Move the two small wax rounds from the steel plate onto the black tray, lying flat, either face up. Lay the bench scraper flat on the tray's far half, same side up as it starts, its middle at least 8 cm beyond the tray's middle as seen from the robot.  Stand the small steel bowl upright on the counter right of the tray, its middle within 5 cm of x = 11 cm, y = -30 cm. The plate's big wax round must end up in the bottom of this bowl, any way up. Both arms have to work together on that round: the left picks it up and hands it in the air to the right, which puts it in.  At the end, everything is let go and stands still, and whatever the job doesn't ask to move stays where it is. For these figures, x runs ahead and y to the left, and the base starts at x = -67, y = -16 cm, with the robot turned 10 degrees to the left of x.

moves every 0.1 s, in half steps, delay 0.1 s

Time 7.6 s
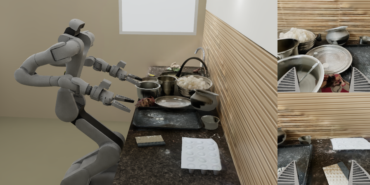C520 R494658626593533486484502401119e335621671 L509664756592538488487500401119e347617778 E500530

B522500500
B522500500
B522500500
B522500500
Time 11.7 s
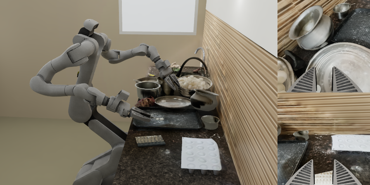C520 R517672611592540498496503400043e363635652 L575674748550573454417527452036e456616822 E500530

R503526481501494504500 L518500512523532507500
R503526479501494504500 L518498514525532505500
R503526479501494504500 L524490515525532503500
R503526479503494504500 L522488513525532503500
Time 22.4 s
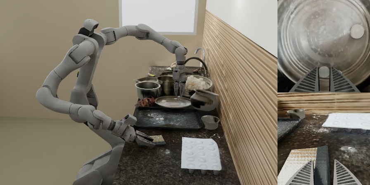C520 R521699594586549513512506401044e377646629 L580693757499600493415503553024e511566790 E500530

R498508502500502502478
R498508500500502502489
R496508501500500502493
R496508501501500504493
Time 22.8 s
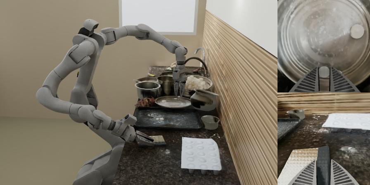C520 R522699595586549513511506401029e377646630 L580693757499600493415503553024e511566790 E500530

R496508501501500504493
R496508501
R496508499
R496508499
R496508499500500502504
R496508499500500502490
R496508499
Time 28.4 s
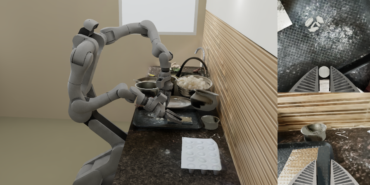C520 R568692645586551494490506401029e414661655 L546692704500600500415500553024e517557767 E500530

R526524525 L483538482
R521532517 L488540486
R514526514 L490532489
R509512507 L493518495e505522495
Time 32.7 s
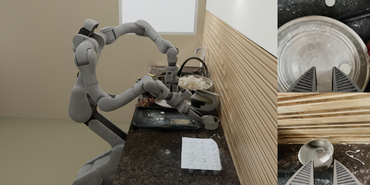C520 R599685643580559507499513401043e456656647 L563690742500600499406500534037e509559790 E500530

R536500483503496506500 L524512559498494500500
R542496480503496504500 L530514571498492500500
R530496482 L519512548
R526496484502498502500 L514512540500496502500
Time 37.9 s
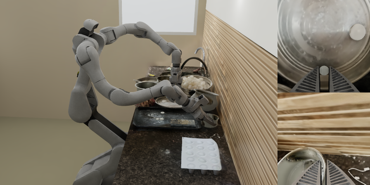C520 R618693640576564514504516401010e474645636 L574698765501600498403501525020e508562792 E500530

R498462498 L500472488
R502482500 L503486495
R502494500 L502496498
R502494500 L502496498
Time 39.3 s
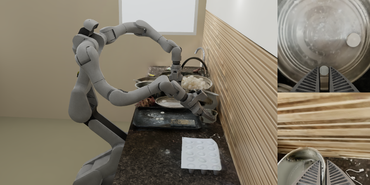C520 R613685637577563514504517402010e471647635 L573693759500600498403501524020e508559791 E500530

R436514479500502502491 L493496452
R434516477498504502491 L495496450
R430512475 L492496443502502500500
R424512476e438528472 L489496437
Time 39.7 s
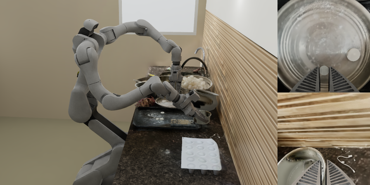C520 R601685633577563512502517401010e462652632 L572691749501600499403501523020e510558787 E500530

R449514485e457516470 L491500461
R450516475498504502491 L491502461504500499500
R440508472 L491500449
R426510474e436518477 L487498437504502501500
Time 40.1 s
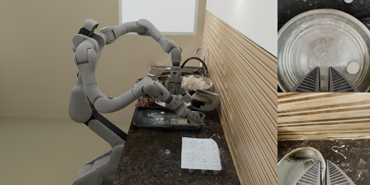C520 R590685628577563511500517402010e453655629 L570689739501600500403501523020e512556782 E500530

R450514487e454510472 L491502461
R449514479496504503491 L491502461
R438506474 L489500449
R426510478e427508472 L489498439502502500500
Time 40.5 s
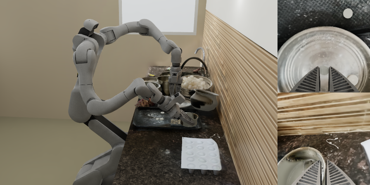C520 R579685624577563509498517401010e443658625 L568688729500600501403500524020e514556775 E500530

R450514489e446502463 L493502463
R450512477498504502491 L493502461
R440506472 L491500449502500500500
R426510476500504502491e419496467 L489498437
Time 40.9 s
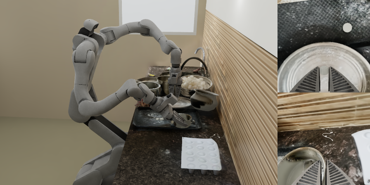C520 R570685621577563509497517402010e434658621 L566687721500600502403500524020e516556770 E500530

R448512491e436490460 L493502461
R451512479 L493504463504500499500e508514473
R438506474 L491502451
R426508476500502500491 L486506443
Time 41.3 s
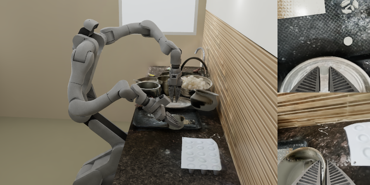C520 R557685616577563507495517402010e420656615 L565686710501600504403500524020e517557762 E500530

R450512491e433478471 L489506465
R450514491e431472467 L490516469
R436512479498502502491 L491526463502500500500
R424514478 L489530453
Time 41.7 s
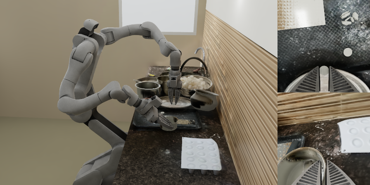C520 R547685612578563506494517402010e406653612 L563688703501600504403500524020e518560755 E500530

R427528484501502504491 L490542459
R430542479e408464503 L491554467
R445538485e424466503 L493548479
R458542488 L494542485
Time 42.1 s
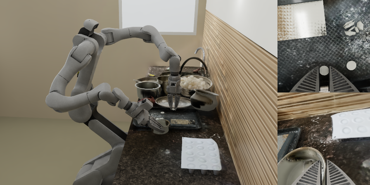C520 R534690609577564505492517402010e392648612 L561695696501600505403499524020e519565749 E500530

R467546493 L498540488
R479540495 L499530492
R488528502 L501518496
R496514501500500500535 L504508497502502500514
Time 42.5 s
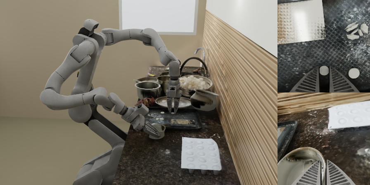C520 R531696607577564505492517402010e385645613 L561700695500600505403499523020e520568746 E500530

R496510503500500500535 L502506498502502500514
R496508503500500500528 L500506498500502500509
R496508503500500502506 L500506500
R497508505 L500506500
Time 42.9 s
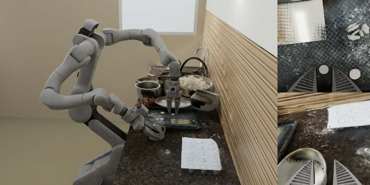C520 R531696607577563505492517402043e385645614 L561700694500600505403499524032e519569745 E500530

R497506505
R499504504
R496492501 L502490500
R494478499 L502480500
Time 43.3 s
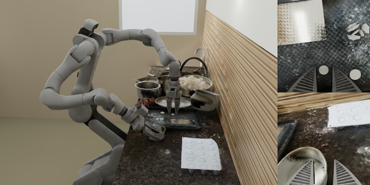C520 R530696608577564505492517402043e385645613 L561701694500600505403499524032e519568746 E500530

R489452491 L502458500
R482438490 L502442502
R485450492 L502446500
R489466495 L502460500
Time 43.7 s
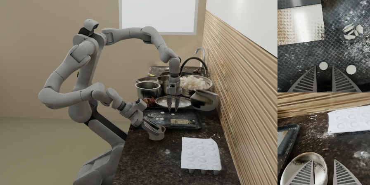C520 R528686606577564505492517402043e385644612 L561692694501600505403499525032e519564747 E500530

R494482497 L500478500
R499492496 L500490500
R501496496 L498494500
R501496496 L498496500
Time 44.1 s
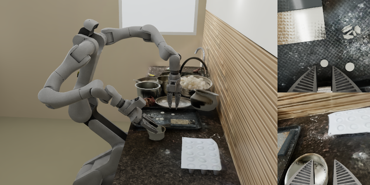C520 R527684606577564505492517402043e385644612 L561690694501600505403499525032e518562747 E500530

R499496496
R501496496
hold
hold
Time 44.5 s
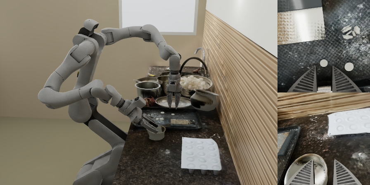C520 R527684606577564505492517402043e385644612 L561690694501600505403499524032e518561748 E500530

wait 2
R506498511502498500483 L499494510498502500514
R510494525506494501483 L497488521496504503514
R519492548513488504491 L497486539492508503508
R526490559515484506500 L495486553490510503500
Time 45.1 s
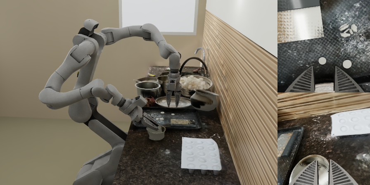C520 R529683611576564511496522403024e389644609 L560688698499600503404498527045e518560754 E500530

R524490545511488505500e542488452 L498490545492508501500
R526488545511488505500e539478446 L498496547490508501500
R528490557515484506500 L496500557488512502500
R530486558515482506500 L497500563488510502500
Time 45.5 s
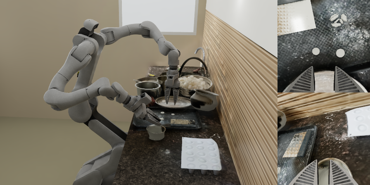C520 R534680623571565526505532405024e398643601 L558687708497600496406498534045e516558768 E500530

R530484558515482506500 L494502561488510502500
R533484562515484506500e558472450 L493504564488512504500
R532484558515484506500e554466450 L492504562488512504500
R534484552515484506500 L492504562488510504500
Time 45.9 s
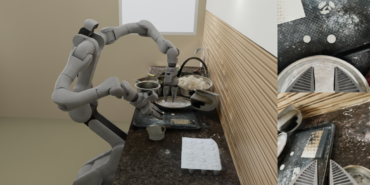C520 R539678636564565542514544411024e410640594 L557688721494599489409499541045e512558784 E500530

R536480558517484504500 L491506564488510504500
R536478556515486504500 L491506562488510504500
R536478556515484504500e567476474 L491506562488510504500
R538478557517484504500e571474476 L493506566488512504500
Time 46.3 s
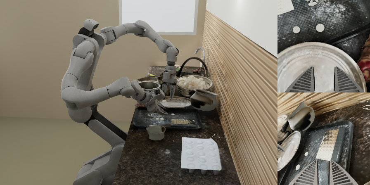C520 R543675648556562555521554418024e420637589 L555688731491598482412500547045e507560794 E500530

R539474549515486504500 L493506564488510504500
R530478524508492501500 L495506539494506501500
R525480521506494499500 L493508533496504501500
R516492530508492503500 L491508534494506503500
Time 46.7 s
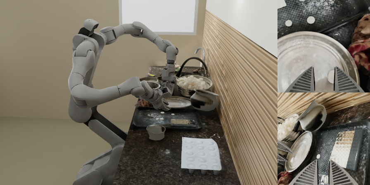C520 R549672658549558565527561426024e433634587 L553689741488596477415502552045e502563802 E500530

R519492532508492503500 L493508535494506503500
R519490524506494501500e532490496 L492510529496506503500
R515492520506494501500e523486493 L491510525
R515492508 L495508519498504502500
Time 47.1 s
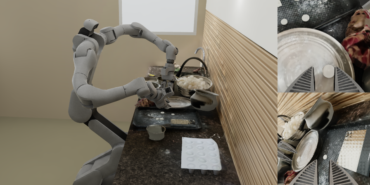C520 R550671664544555571529566430024e438634588 L553689746486596474416503555045e500564804 E500530

R513494506502498500500 L494508517e501494496
R507500509502498502500 L494508513498502500500e503492495
R505502509504498501500 L505498505
R503502510e507490493 L505496505498504498500
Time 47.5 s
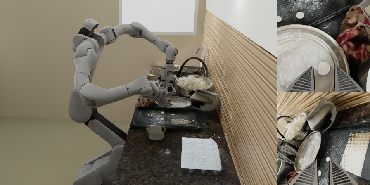C520 R553669665543553573530568433024e442633587 L552690750485595473417503556045e500564804 E500530

R503504510502498502500e509488491 L501500510
R507498507 L498504512498502502500
R506498503 L497506508
R502502502 L494506503
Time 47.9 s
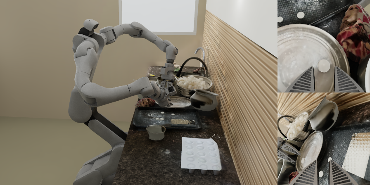C520 R553669667542553574531568434024e443632587 L552690751485595472418503557045e499564804 E500530

R502504502 L496504499
R502504502 L496504499
R500504500 L496504499
R500506500 L496504499
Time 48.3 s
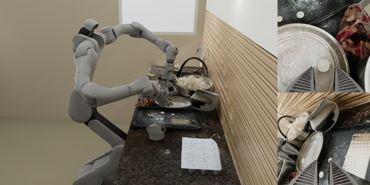C520 R553669667542553574531568434024e443632587 L552690751484595472418503557045e500564804 E500530

R500504500
R500504500
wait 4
L500506498
L499512496
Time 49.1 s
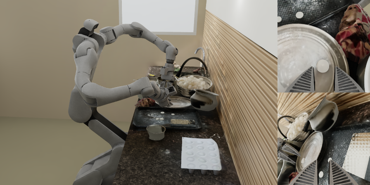C520 R553669667542553574530568434024e443632587 L552691751484595472418503557045e500564804 E500530

L501524494
L501532492
L499532494
L499528496
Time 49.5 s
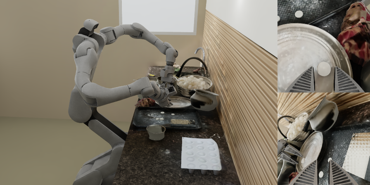C520 R553669667542553574530568434024e443632587 L551695749484595472418503557045e502566803 E500530

L500520500
L500514502
L502510502
L503508504
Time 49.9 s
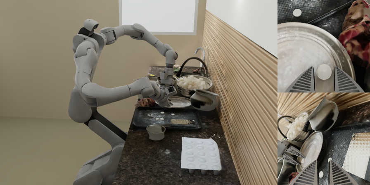C520 R553669667542553574530568434024e443632587 L551698748484594472418503557045e503567802 E500530

L503506504
L505506505e505492491
L505504505e505490491
L506498503
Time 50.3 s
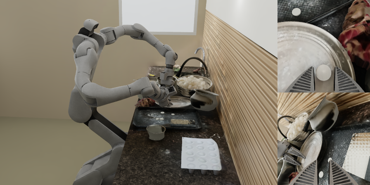C520 R553669667542553574530568434024e443632587 L550699748483594472418503557045e503567801 E500530

L505500503500500498482
L505500503500500498482
L503500504500500500491
L502500502500500500495
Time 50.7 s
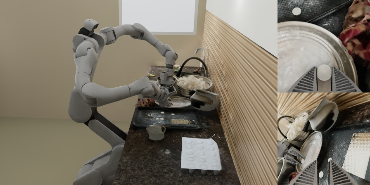C520 R553669667542553574530568434024e443632587 L551699748484595472418504557033e503566801 E500530

L500500502500500500495
L500500500500500500495
L506480497500500500505
L512460496
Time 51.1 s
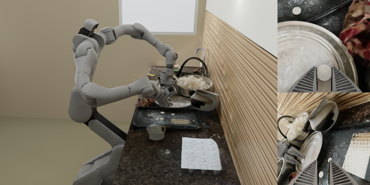C520 R553669667542553574530568434024e443632587 L551698748484595472418503557033e503565801 E500530

L516448496
L518446496
L514466496
L508486497
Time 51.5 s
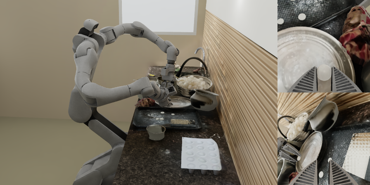C520 R553669667542553574530568434024e443632587 L553690748484595472418503558033e502563801 E500530

L504498499
hold
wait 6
L500496486496498499500
L500490472494496497500
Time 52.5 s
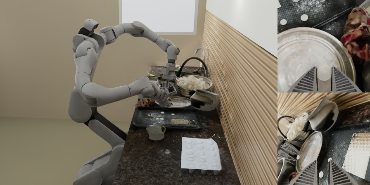C520 R553669667542553574530568434024e443632587 L554689747485594471418504557033e502562801 E500530

L503482449487494496500
L507474432481494495500
L506476441483494494500
L504480441483492494500
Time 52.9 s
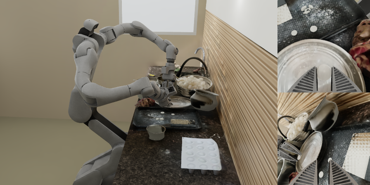C520 R553669667542553574530568434024e443632587 L554685736488591461416512553033e500562803 E500530

L507480432481492493500
L506478426481492493500
L502488455487496496500
L500494456487496496500
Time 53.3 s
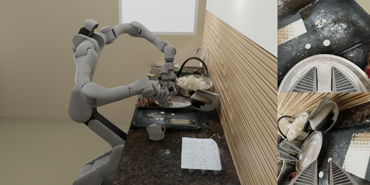C520 R553669667542553574530568434024e443632587 L555681724494587451414521547033e498563805 E500530

L501492437483492494500
L500490425479492493500
L500494454487494496500e495518509
L498494454486494498500
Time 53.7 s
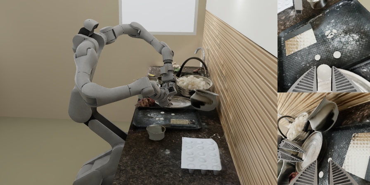C520 R553669667542553574530568434024e443632587 L556679712501581441413530540032e498565806 E500530

L498498440481492497500
L498496428479492495500
L495496452487496496500
L495496452487496496500
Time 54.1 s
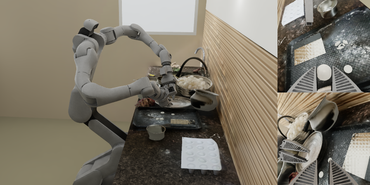C520 R553669667542553574530568434024e443632587 L556678701506573432413537532032e498568807 E500530

L501492437483494494500
L498492428479494495500
L493496450485496496500
L492498457490498497500
